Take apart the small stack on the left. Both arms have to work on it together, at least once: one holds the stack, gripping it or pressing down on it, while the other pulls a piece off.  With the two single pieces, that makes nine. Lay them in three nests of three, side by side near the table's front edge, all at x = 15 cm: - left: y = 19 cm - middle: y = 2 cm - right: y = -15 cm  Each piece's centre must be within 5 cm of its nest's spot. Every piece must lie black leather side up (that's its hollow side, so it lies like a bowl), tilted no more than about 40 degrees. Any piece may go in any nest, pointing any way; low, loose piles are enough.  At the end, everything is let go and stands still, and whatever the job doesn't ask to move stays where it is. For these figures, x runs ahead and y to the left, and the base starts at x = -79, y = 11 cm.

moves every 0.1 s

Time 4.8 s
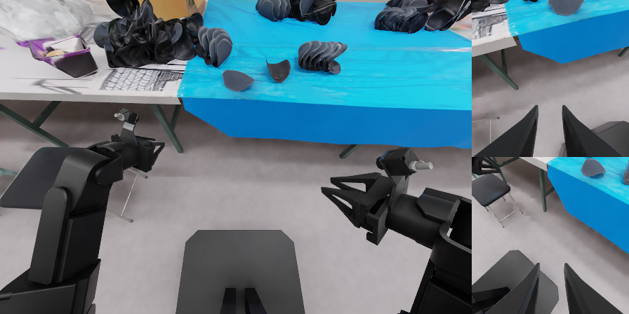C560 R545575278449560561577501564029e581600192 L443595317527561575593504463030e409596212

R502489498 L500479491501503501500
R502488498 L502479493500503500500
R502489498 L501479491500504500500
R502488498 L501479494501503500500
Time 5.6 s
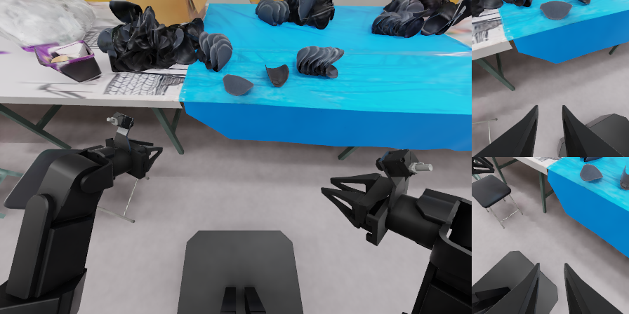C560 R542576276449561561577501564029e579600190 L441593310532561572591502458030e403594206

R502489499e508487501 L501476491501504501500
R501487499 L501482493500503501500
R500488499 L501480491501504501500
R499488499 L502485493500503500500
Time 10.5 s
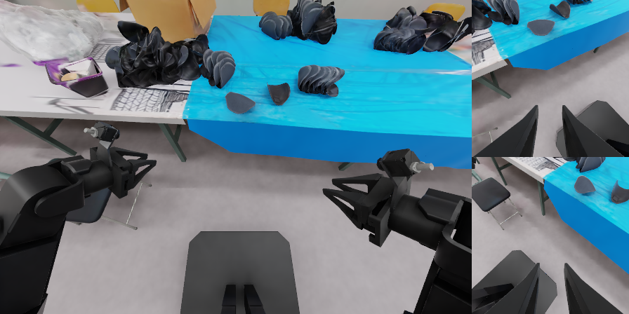C560 R546572274450562560577500564029e582596189 L447583296545562564582500442030e399582197

B520496503
B520496504
B520496504
B520497504
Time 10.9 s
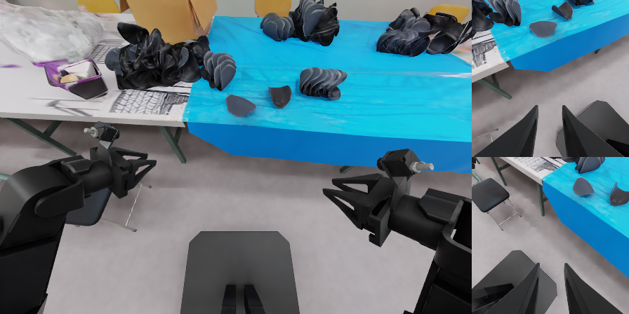C560 R548577281449562560577500564029e585600196 L449588302545562565582500443030e401586203

B520497504
B520497503
B520496503
B520496504
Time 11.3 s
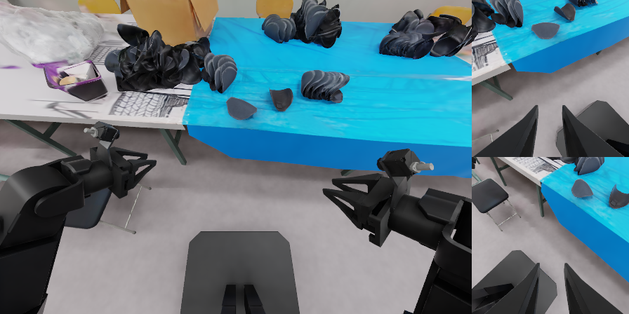C561 R549576278449562559576500565029e586600193 L449587299544562565583500444030e402586199

B520496504
B521496504
B521497504
B520497503
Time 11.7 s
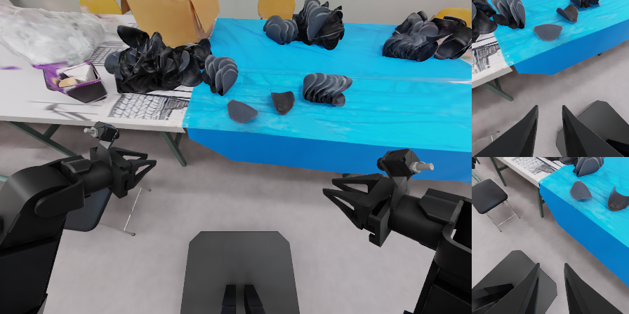C560 R547574277449562560576500565029e584597192 L448585298544562565582500443030e400583199

B520497503
B520496503
B520496504
B520496504
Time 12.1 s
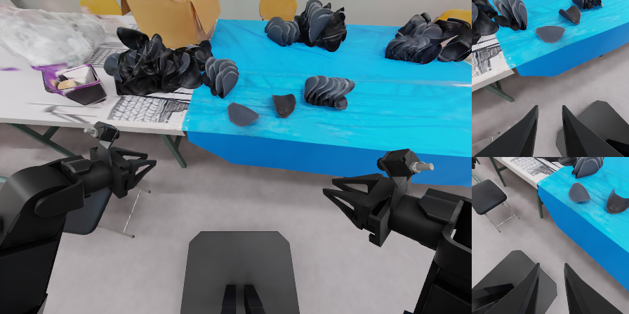C560 R546578277449562560576500565029e583601192 L447589298544562565582500443030e400587199

B520496504
B520496504
B520497503
B520497503
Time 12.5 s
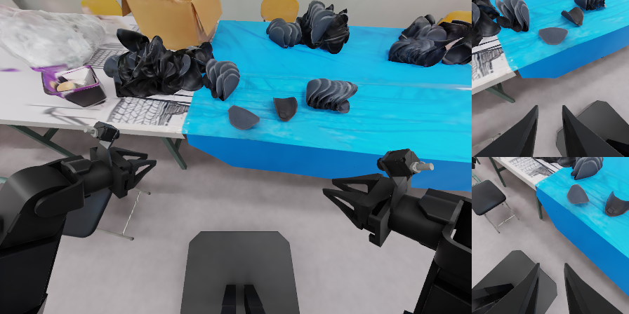C561 R546578281449562560577500564029e582601196 L447589302545562565582500443030e399587203

B520497504
B520496504
B520496504
B520496504
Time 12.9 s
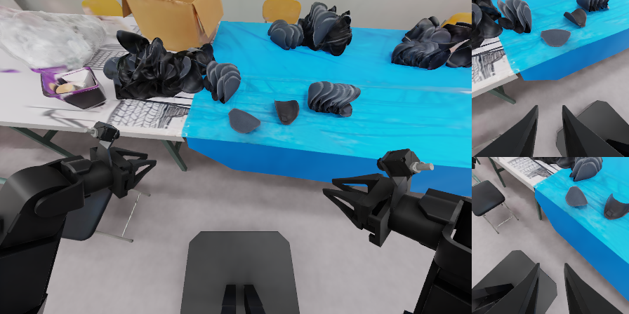C560 R548575274449562560577500564029e585599189 L449586296545562565582500443030e401585196

B520496503
B520496503
B520497503
B520497504
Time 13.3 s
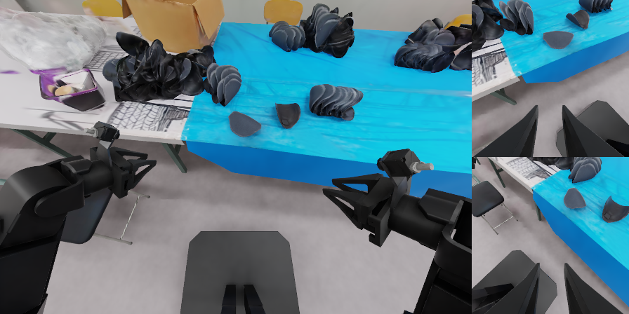C560 R547576278450562560577500564029e584599193 L448587300545562565582500443030e400585201

B520497504
B520496504
B520496504
B520496503
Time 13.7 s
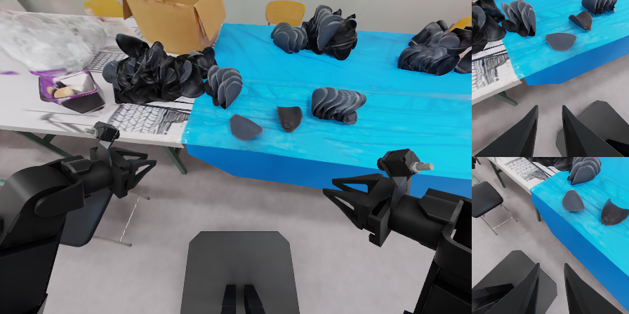C561 R547579275449562560576500564029e584603190 L448590297544562565582500443030e400589197

B520496503
B520496504
B520496504
B520497504
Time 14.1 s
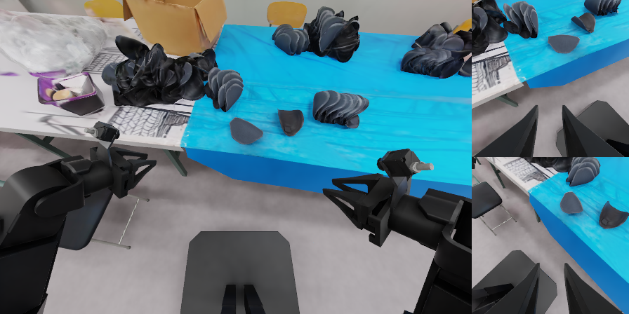C561 R546577279449562560577500564029e582601194 L447589300545562565582500443030e399587201

B520497504
B520497503
B520496503
B520496504
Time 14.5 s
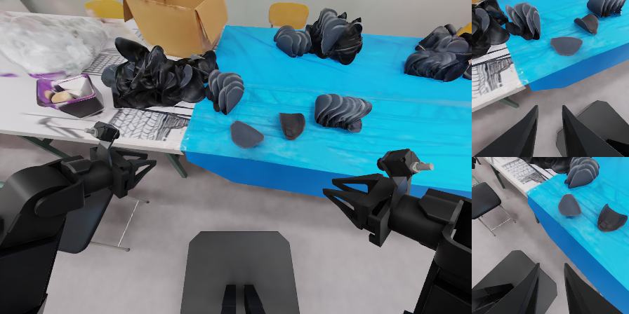C560 R546577273449562560576500565029e584600188 L447588294544562565583500444030e400586194

B520496504
B520496504
B520497504
B520497503
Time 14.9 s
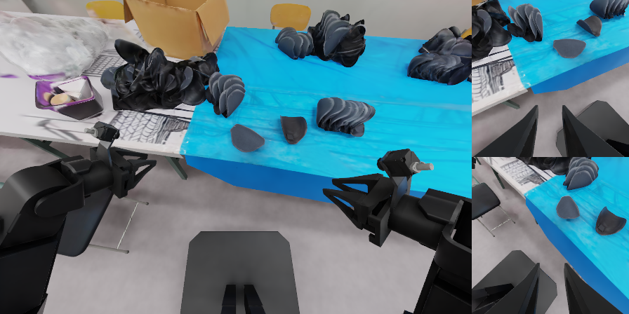C560 R547575275449562560577500564029e584599190 L448586297545562565582500443030e400585197

B520497503
B520496504
B520496504
B520496504
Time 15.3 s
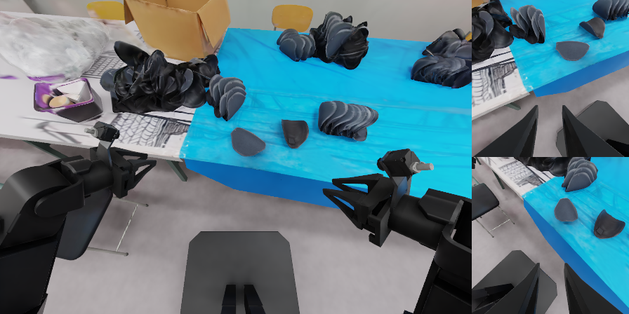C560 R550578277449562559576500565029e587601193 L450589298544562565583500444030e404587198

B520496504
B520496503
B520496503
B520496504
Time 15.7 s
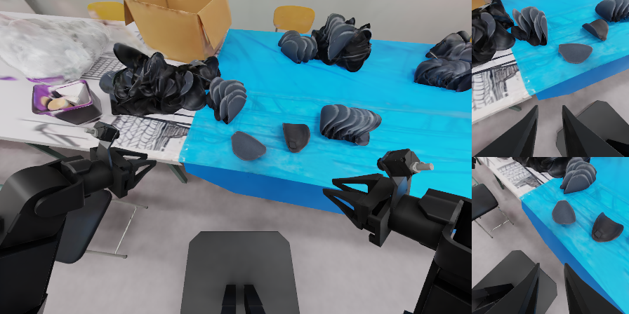C560 R547576278449562560576500564029e584600193 L448587300544562565582500443030e400586200

B520497504
B520497504
B520497504
B520497503
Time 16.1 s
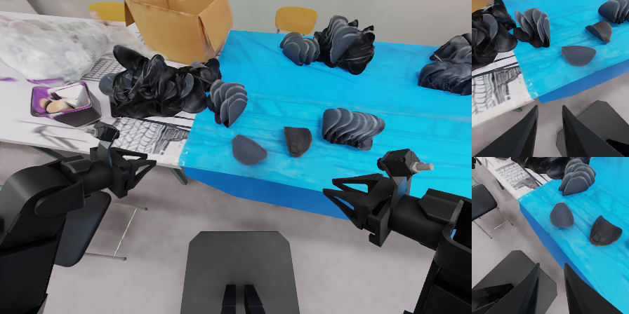C560 R550575275449562560577500564029e587598190 L451586297545562565582500443030e403584197

B520496503
B520496503
B520496504
B520496504
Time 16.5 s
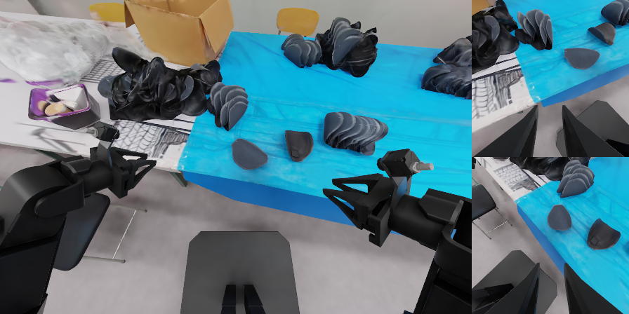C561 R545576276449562560576500565029e583600191 L446587297544562565582500443030e399586198

B520497504
B520497504
B520497503
B520497504
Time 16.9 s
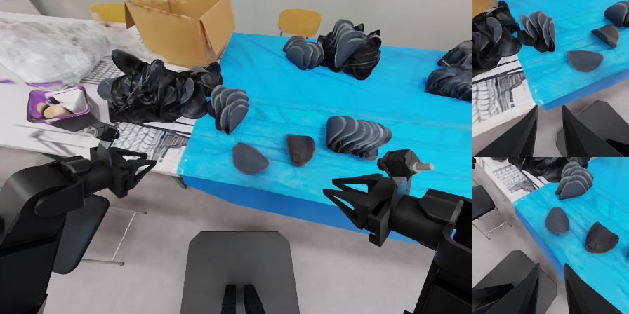C560 R545576278450562560577500564029e581600192 L446588300545562564582500442030e398586201

B520497504
B520497503
B520496504
B520496504
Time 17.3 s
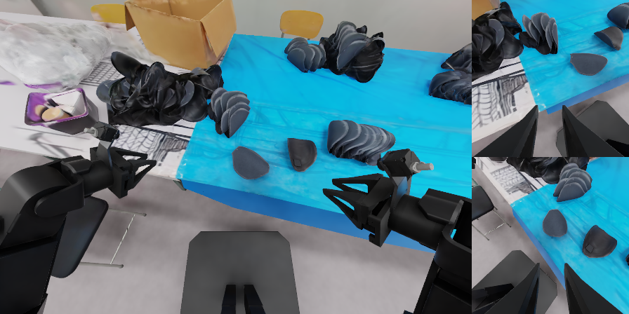C561 R547575280450562560577500563029e583599195 L448586303545562564581500442030e399585204

B520497503
B520497503
B520497504
B520497504
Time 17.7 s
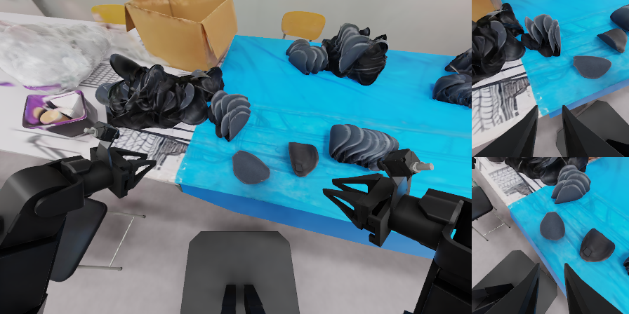C560 R545576277449562559576500565029e582599193 L445587298544562565583500444030e398585198

B520497504
B520497504
B520497503
B520497503
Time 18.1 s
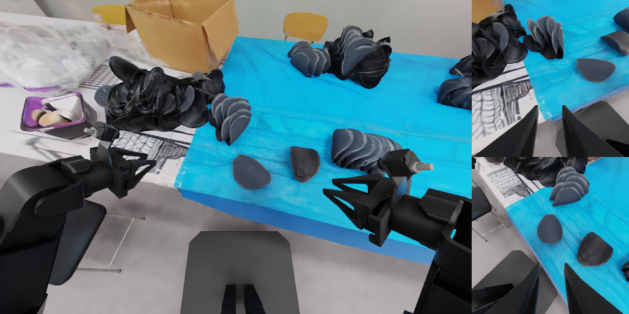C561 R543576277449562560577500564029e580600193 L444587299545562565582500443030e397586200

B520497504
B520497504
B520497504
B520497504
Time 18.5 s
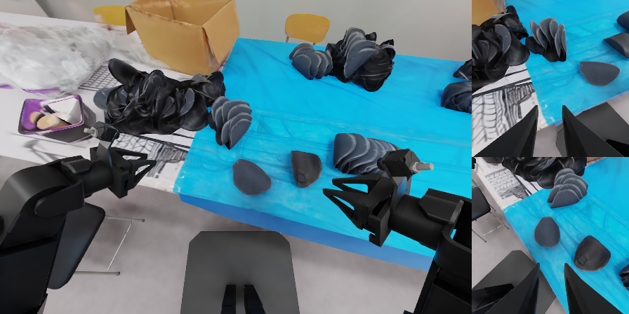C560 R548573274449562560576500564029e585597189 L449585295544562565582500443030e401583196

B521497503
B521497503
B521497504
B520498504
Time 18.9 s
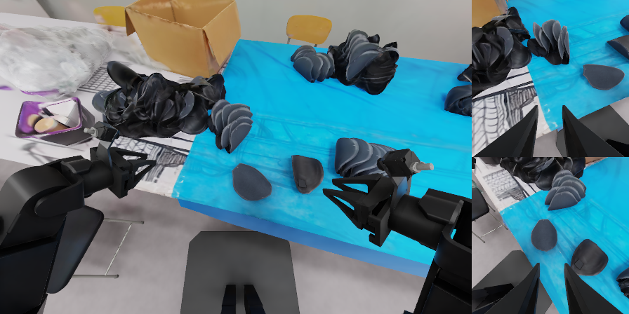C561 R547577276450562560577500564029e582601191 L448589299545562564582500442030e399587200

B520498504
B520498504
B520498503
B520498503
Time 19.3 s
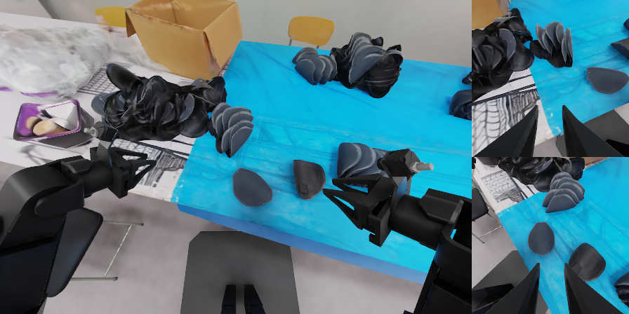C560 R548575276449562560576500564029e584599191 L448587297544562565582500443030e401585198

B520498503
B520498504
B520498504
B520498504
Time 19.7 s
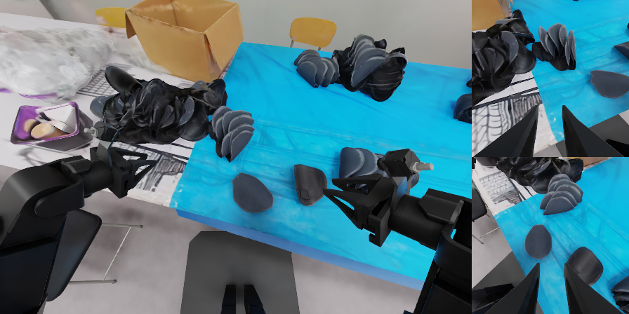C560 R546574280449562560576500565029e583597195 L446585301544562565582500443030e399583202

B520498504
B520498504
B520497503
B521497503
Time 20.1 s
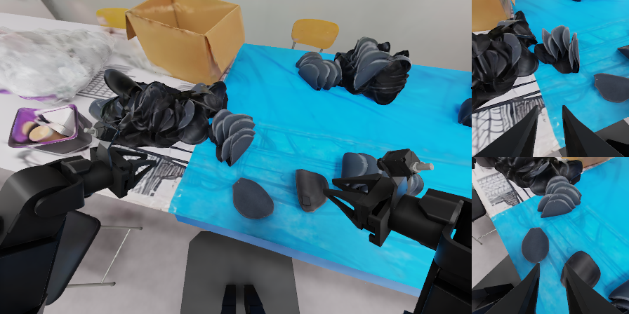C561 R547577282450562560577500563029e583600196 L448588304545562564582500442030e399586205

B521497504
B521498504
B520498504
B520498503
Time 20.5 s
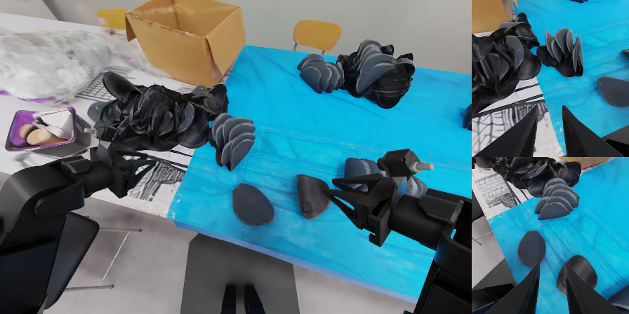C560 R547577275449562560576500565029e585601190 L448588296544562565583500444030e401587196

B520498503
B520498504
B520498504
B520498504
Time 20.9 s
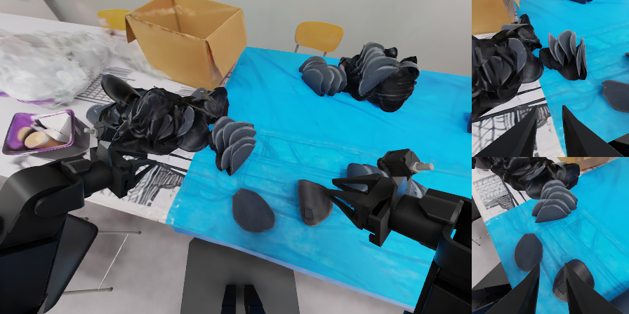C560 R547576278449562560576500565029e584600194 L448587299544562565583500444030e401586200

B520498504
B520498503
B520498503
B521498503
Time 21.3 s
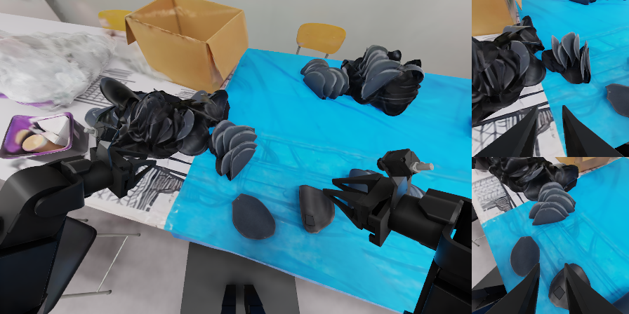C561 R549581278449562559576500565029e587605194 L450593299544562565583500444030e403591199

B516498502
B511499502
B506500501
hold
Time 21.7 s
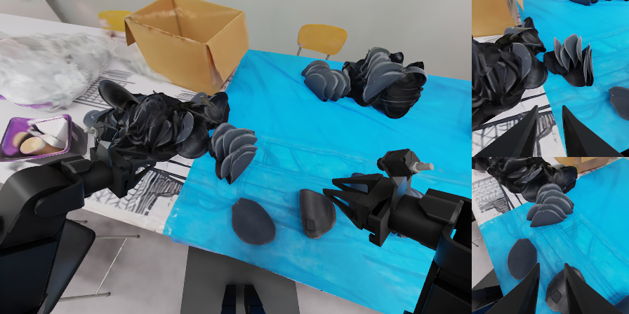C561 R546575274449562559576500565029e584599190 L446587295544562565583500444030e400585195

hold
hold
L503499499501501500500
L505499498503503500500
L510499496505507501511
